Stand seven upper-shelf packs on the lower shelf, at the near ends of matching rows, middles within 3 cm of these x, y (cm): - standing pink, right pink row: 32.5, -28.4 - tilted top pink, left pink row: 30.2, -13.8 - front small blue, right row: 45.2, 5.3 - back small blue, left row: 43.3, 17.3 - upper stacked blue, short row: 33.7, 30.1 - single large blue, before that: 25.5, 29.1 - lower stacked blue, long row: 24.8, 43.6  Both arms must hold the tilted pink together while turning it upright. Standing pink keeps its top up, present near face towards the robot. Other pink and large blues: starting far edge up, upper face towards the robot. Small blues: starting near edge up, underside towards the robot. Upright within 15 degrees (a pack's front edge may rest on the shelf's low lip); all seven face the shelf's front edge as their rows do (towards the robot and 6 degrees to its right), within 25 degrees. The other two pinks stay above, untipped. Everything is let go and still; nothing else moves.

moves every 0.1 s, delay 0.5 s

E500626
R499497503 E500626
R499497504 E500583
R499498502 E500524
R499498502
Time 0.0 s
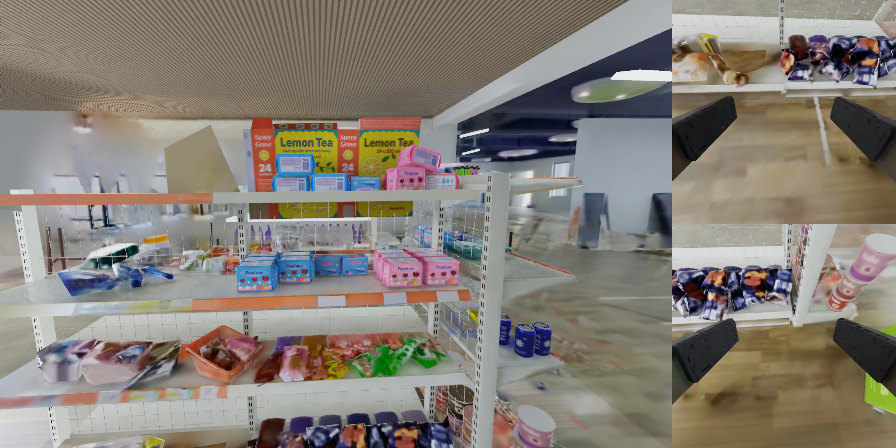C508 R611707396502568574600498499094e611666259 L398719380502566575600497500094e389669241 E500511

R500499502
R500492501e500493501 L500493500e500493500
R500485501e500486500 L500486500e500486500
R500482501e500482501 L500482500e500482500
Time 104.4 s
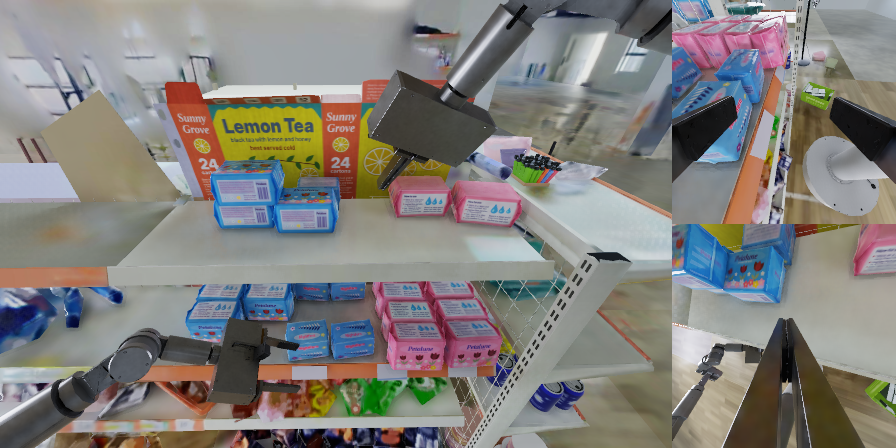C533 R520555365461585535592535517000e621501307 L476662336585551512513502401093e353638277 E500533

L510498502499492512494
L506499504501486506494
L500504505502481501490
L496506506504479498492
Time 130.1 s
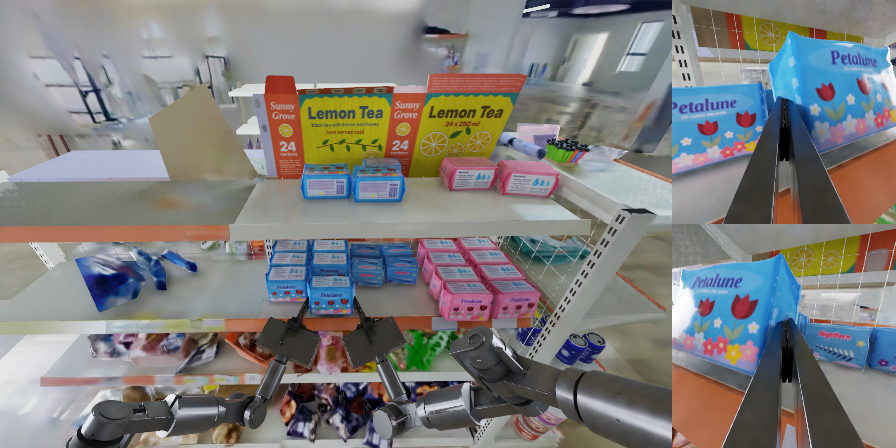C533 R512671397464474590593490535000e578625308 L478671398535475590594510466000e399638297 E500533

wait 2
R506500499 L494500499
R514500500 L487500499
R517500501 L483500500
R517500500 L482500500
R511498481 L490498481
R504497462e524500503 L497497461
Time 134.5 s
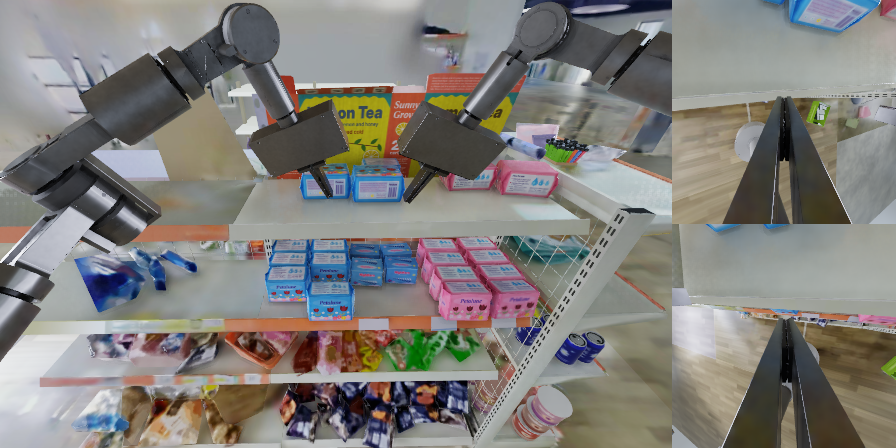C533 R537570377463590522593536511000e627515315 L496570384538590523593463492000e410536328 E500533

B513493500
B516491500
B517490500
B517490500
B517491500
B517491500
B517491500
B517490500
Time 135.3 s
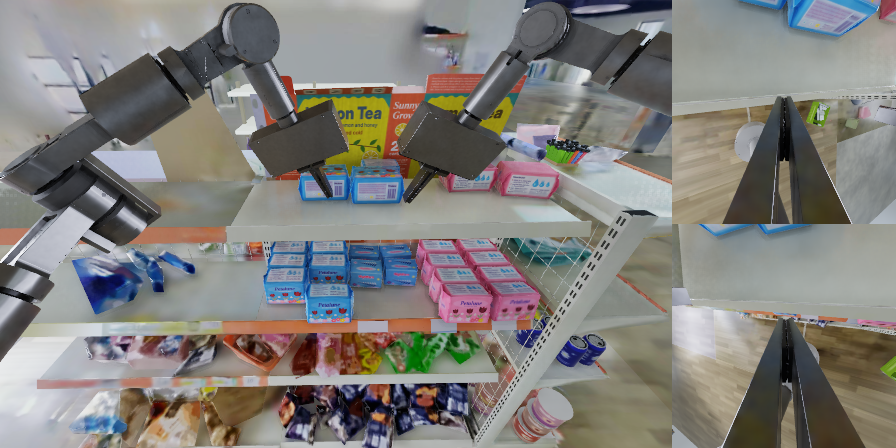C533 R537570377463590522593536511000e627515315 L496570384538590523593463492000e409536328 E500533

B517490500
B517490500
B517491500
B517491500
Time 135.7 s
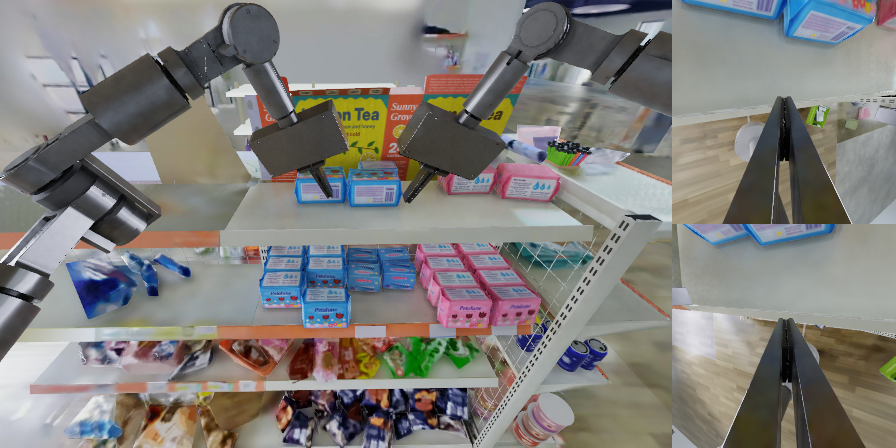C533 R537570377463590522593536511000e627515315 L496570384538590523593463492000e409536328 E500533

B517491500
B517490500
B517490500
B517490500
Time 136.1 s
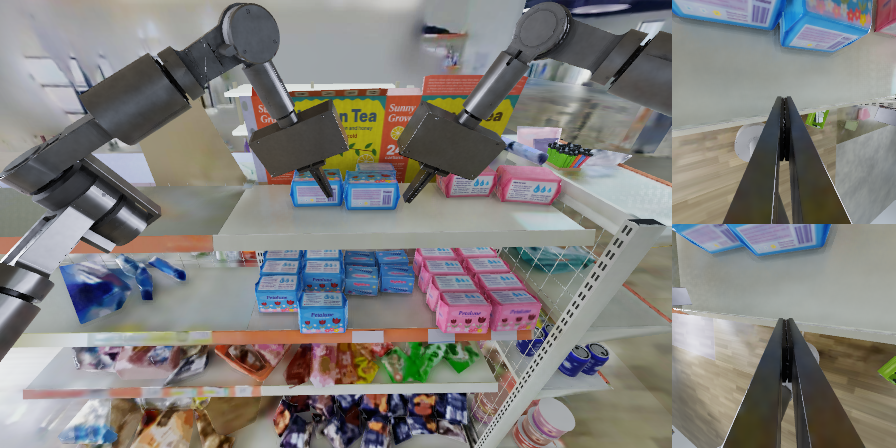C533 R537570377463590522593536511000e627515315 L496570384538590523593463492000e409536328 E500533

B517491500
B517491500
B517491500
B517490500
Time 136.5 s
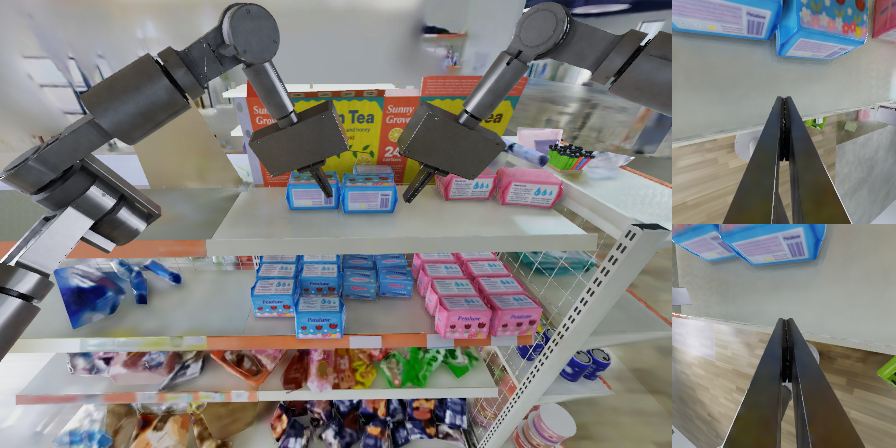C533 R537570377463590522593536511000e627515315 L496570384538590523593463492000e409536328 E500533

B517490500
B517490500
B517490500
B517491500
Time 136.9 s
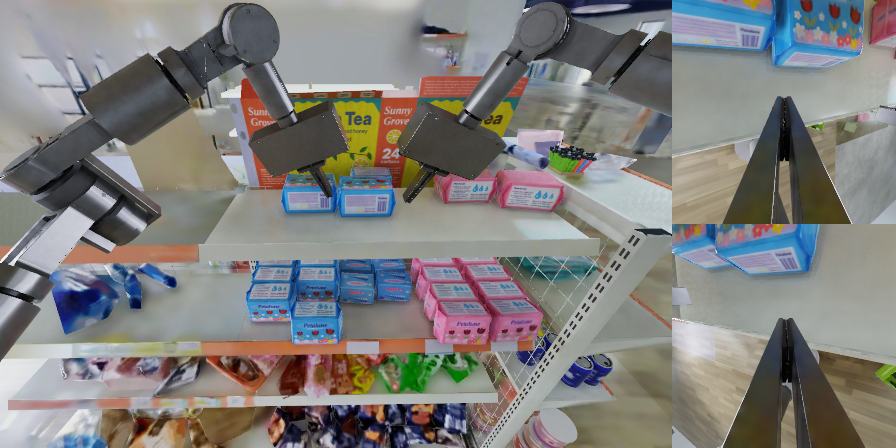C533 R537570377463590522593536511000e627515315 L496570384538590523593463492000e409536328 E500533

B517491500
B517491500
B517491500
B517490500
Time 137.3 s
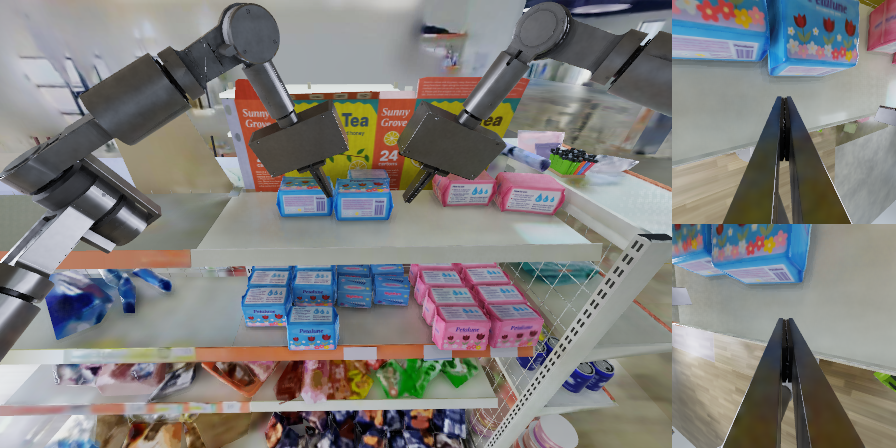C533 R537570377463590522593536511000e627515315 L496570384538590523593463492000e409536328 E500533

B517490500
B517490500
B517490500
B517491500
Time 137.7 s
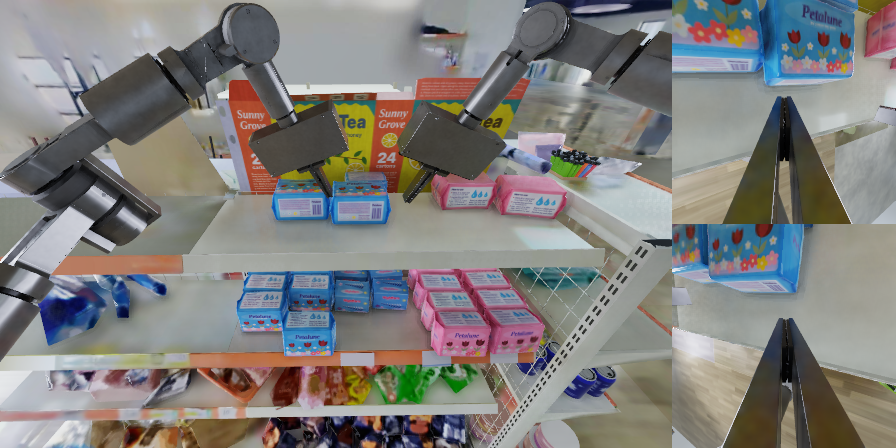C533 R537570377463590522593536511000e627515315 L496570384538590523593463492000e409536328 E500533

B517491500
B517491500
B517491500
B517490500
